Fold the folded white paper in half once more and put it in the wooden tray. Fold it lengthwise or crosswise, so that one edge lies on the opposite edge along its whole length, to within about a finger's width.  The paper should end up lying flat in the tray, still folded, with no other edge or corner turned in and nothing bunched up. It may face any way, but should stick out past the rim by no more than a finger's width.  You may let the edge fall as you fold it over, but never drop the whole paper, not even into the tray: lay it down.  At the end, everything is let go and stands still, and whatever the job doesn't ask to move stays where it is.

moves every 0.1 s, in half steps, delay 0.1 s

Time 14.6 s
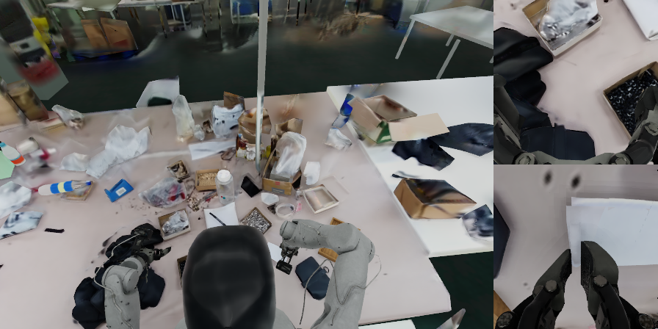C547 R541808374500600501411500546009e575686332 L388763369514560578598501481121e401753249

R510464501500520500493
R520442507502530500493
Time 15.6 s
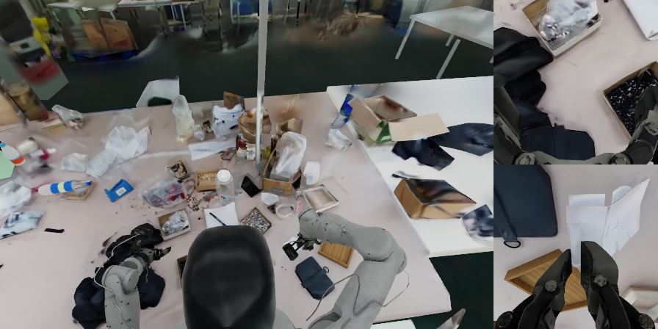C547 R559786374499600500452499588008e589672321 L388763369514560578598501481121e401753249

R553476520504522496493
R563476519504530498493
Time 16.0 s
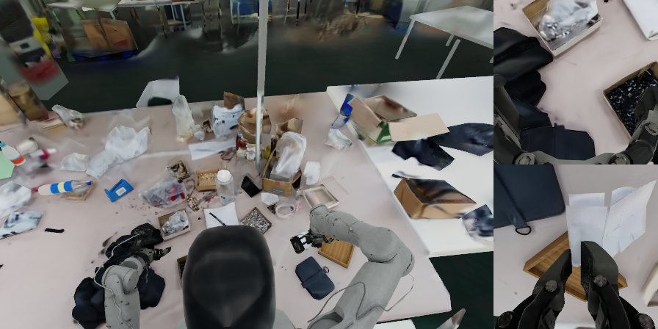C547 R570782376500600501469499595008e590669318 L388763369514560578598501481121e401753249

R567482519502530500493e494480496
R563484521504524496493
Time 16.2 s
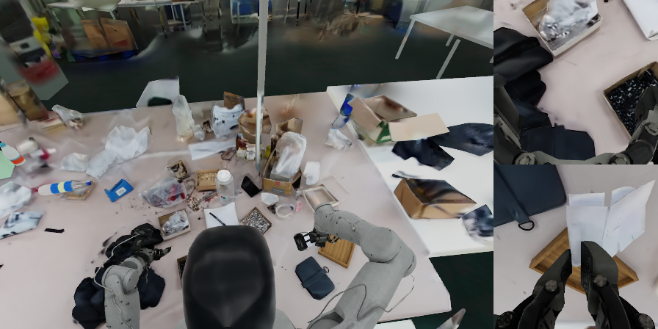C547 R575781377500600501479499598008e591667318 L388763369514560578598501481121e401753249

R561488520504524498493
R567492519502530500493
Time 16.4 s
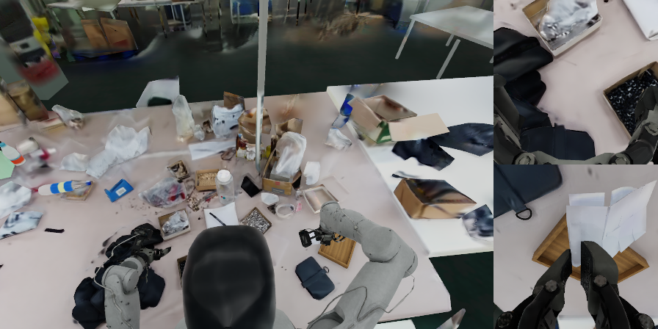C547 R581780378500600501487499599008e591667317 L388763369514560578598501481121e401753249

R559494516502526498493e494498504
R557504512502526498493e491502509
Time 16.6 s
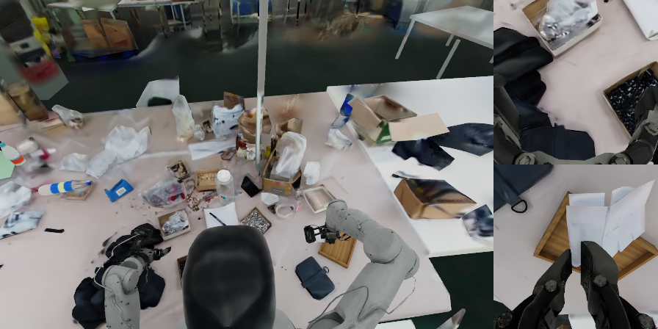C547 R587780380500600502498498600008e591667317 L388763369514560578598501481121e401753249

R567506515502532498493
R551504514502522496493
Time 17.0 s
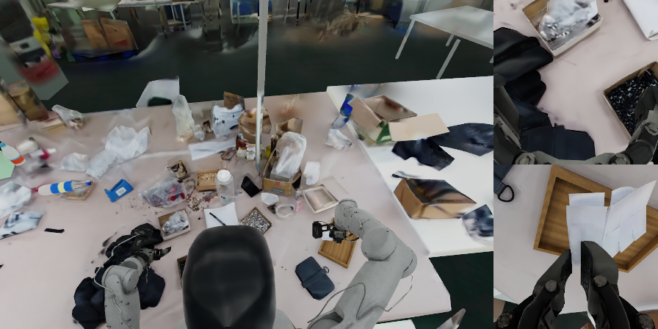C547 R597782381501600502517498599008e591669318 L388763369514560578598501481121e401753249

R562542502502538498493
R554552496500538496493
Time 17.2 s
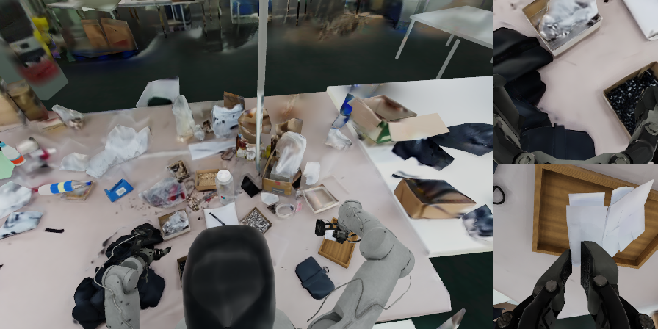C547 R602785382500600503530497595008e591673319 L388763369514560578598501481121e401753249

R534536494500522498493
R521534493500514498493
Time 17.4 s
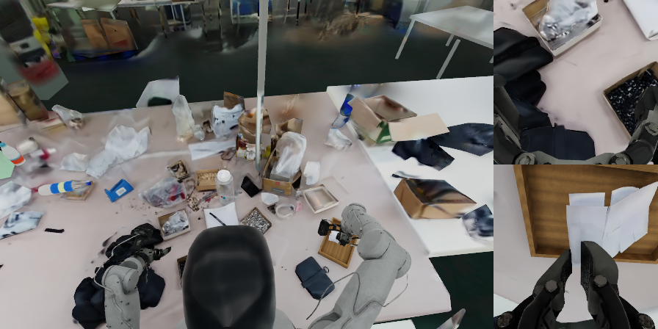C547 R606790381501600502541498591008e591677320 L388763369514560578598501481121e401753249

R512538497502516498493
R511540493500514498493
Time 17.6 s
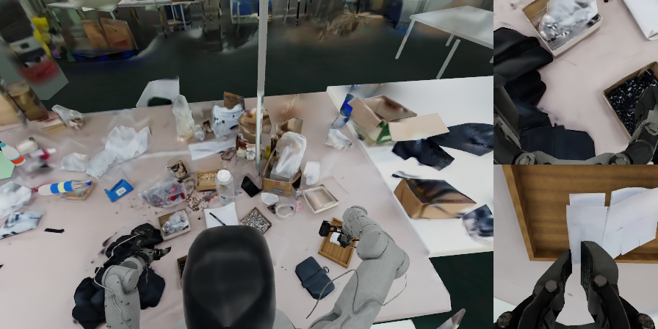C547 R608794380502600502546497589008e591679321 L388763369514560578598501481121e401753249

R506522496502508500493
R502516500
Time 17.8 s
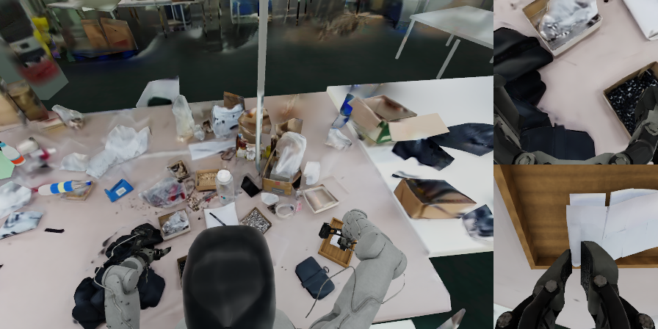C547 R609798379502600502550497587008e591681321 L388763369514560578598501481121e401753249

R496516500
R494516498
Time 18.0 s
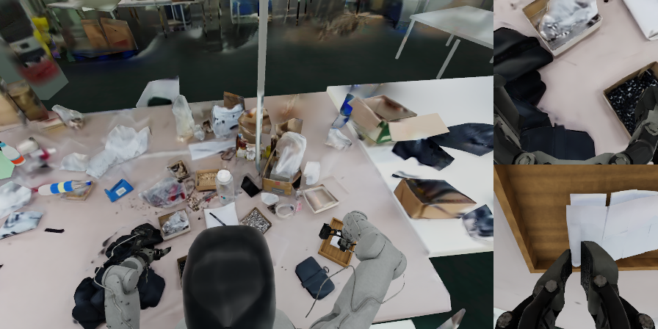C547 R609800378502600503551497586008e591682321 L388763369514560578598501481121e401753249

R494512498
R496510500
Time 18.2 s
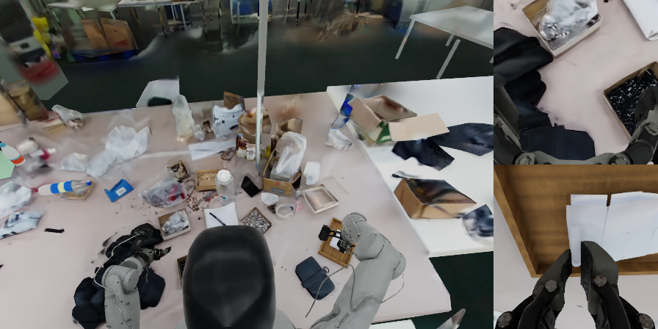C547 R608802377502600503551497586008e591683321 L388763369514560578598501481121e401753249

R496510502
R496510502
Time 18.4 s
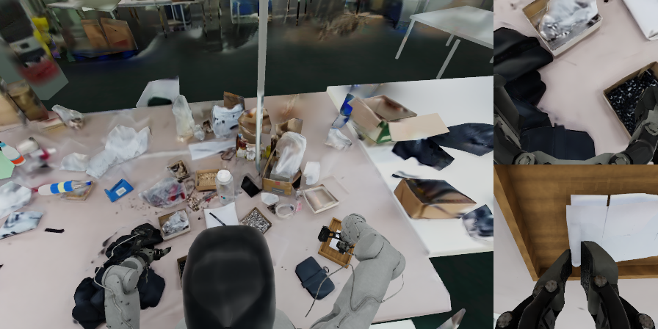C547 R608803377502600502551497586008e591684321 L388763369514560578598501481121e401753249

R496510502
R496506504
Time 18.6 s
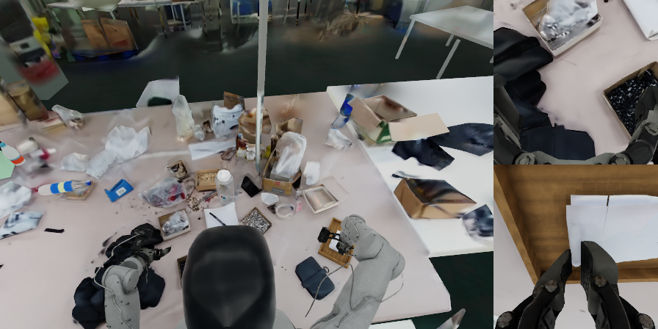C547 R608804376502600502551497586008e591684321 L388763369514560578598501481121e401753249

R496500506
R497496508
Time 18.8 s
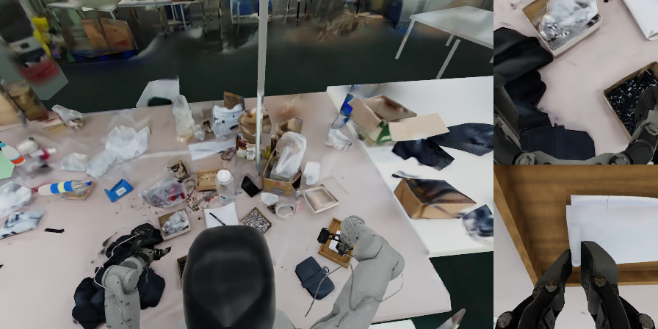C547 R608805376502600502551497586008e591685322 L388763369514560578598501481121e401753249

R497496508
R497496508
R499496508
R500496506
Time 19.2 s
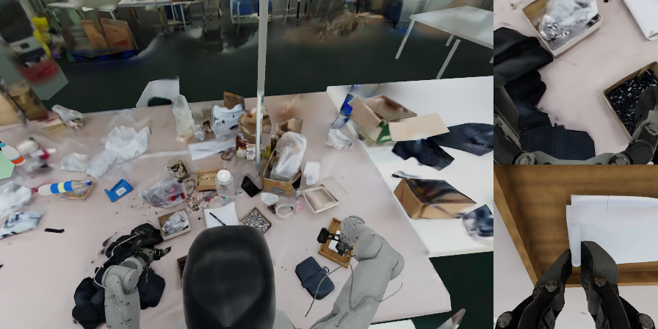C547 R607805376502600502551497586008e591685322 L388763369514560578598501481121e401753249

R500498504
R500498504
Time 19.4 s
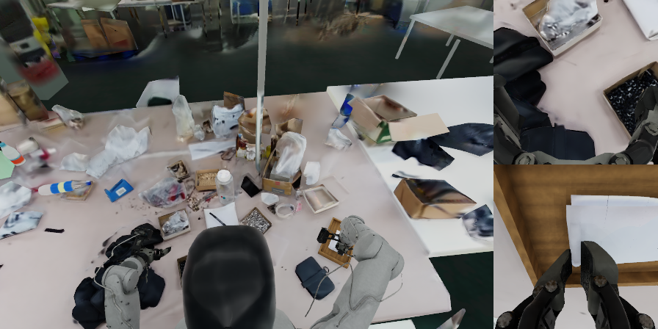C547 R607805376502600503551497586008e591685322 L388763369514560578598501481121e401753249

hold
hold
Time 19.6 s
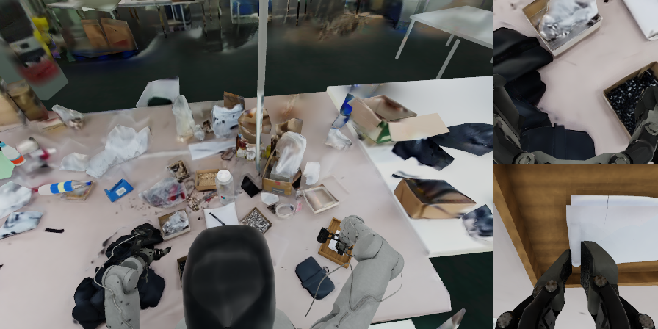C547 R607805376502600503551497586008e591685322 L388763369514560578598501481121e401753249

hold
R502498500500500500515
R502500500500500500515
R500500500500500500511
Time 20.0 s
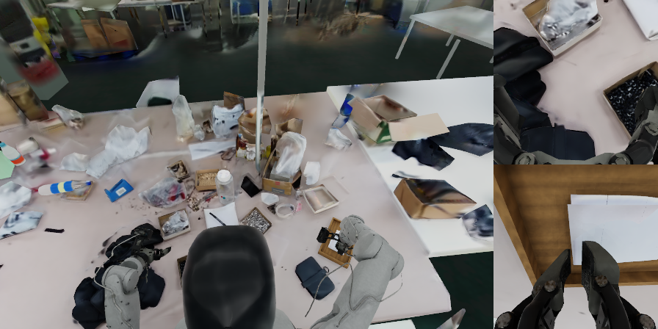C547 R607805377502600503551497586010e591685322 L388763369514560578598501481121e401753249

hold
hold
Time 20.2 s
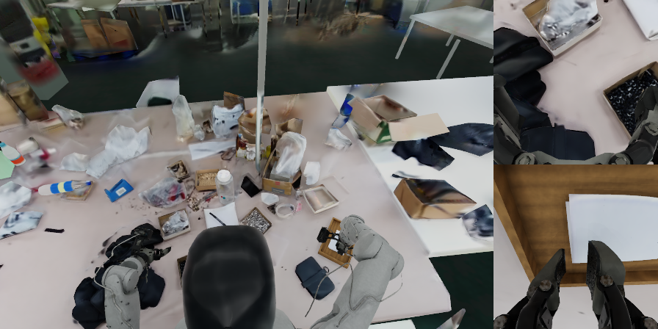C547 R607805377502600503551496586022e591685322 L388763369514560578598501481121e401753249

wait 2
R498484496498500500506
R498466496498500500506
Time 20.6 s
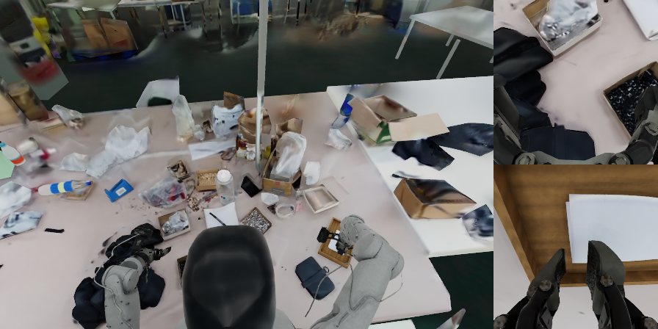C547 R607804377502600503550497586023e591684322 L388763369514560578598501481121e401753249

R498444496500500500513
R499434492502500500510
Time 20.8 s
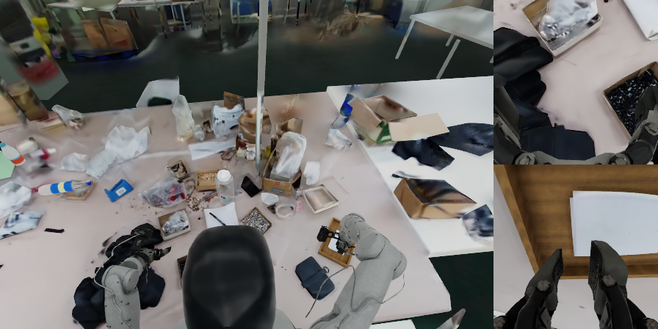C547 R606800376502600502550497586028e592681320 L388763369514560578598501481121e401753249

R496428494502500500514
R498428494500502500510
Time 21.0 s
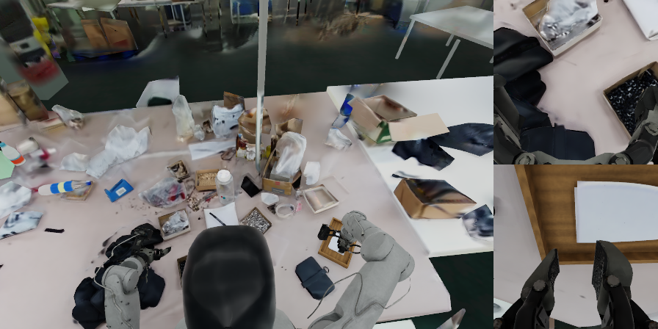C547 R606793375502600502550497587037e593676318 L388763369514560578598501481121e401753249

R498456496500502500506e518478473
R500486500e513496485
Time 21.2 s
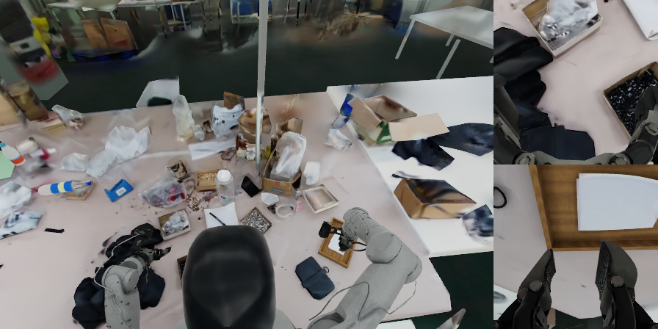C547 R606787375503600502550497586044e595672315 L388763369514560578598501481121e401753249

R498500498
hold
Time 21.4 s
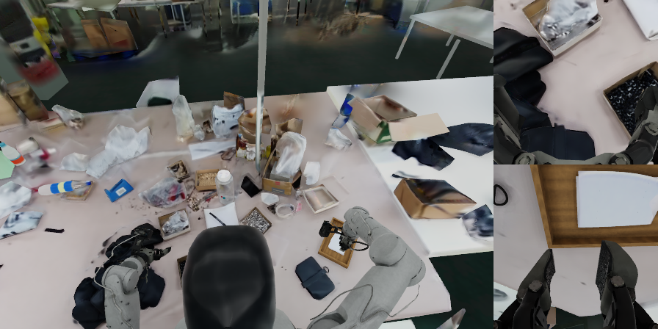C547 R606786375503600502550497586045e596671314 L388763369514560578598501481121e401753249

hold
hold
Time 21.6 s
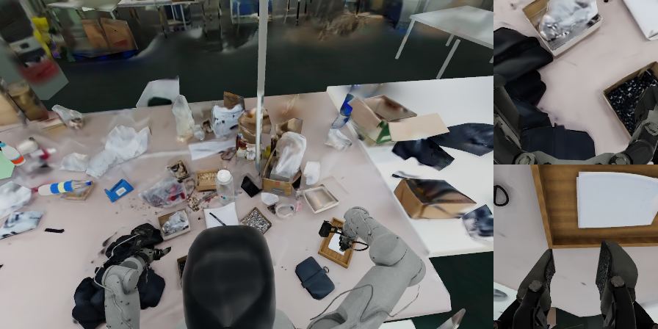C547 R606786375503600502550497586045e596671314 L388763369514560578598501481121e401753249

hold
hold
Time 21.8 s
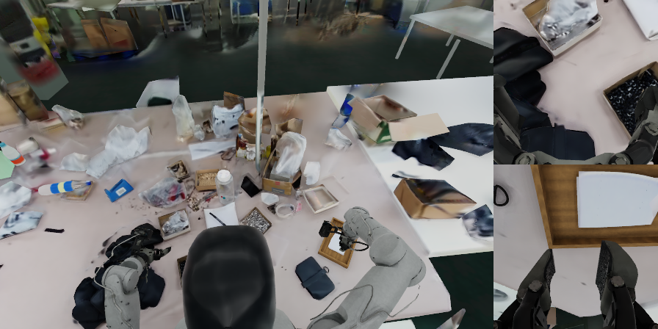C547 R606786375503600502551497586045e596671314 L388763369514560578598501481121e401753249

hold
hold
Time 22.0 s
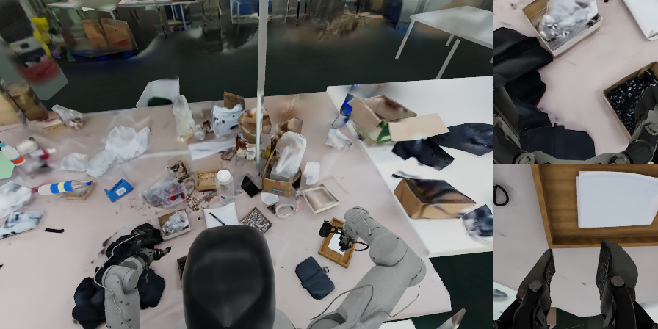C547 R606786375503600502551497586045e596671314 L388763369514560578598501481121e401753249

hold
hold
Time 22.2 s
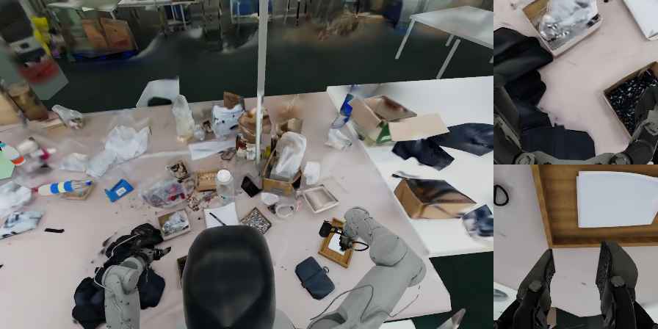C547 R606786375503600502551497586045e596671314 L388763369514560578598501481121e401753249

hold
hold
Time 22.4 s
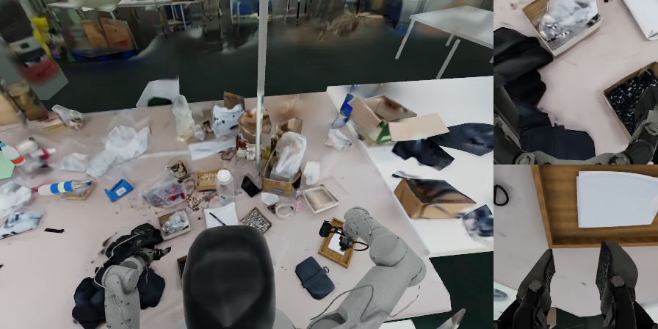C547 R606786375503600502551497586045e596671314 L388763369514560578598501481121e401753249

hold
hold
